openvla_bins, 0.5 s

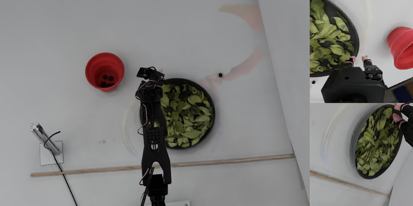R -27 -36 1372, -5 -6 100, -89 -45 -8, 14. Camera 1358, 0 -34 -94

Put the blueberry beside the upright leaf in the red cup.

138 138 140 117 134 149 30
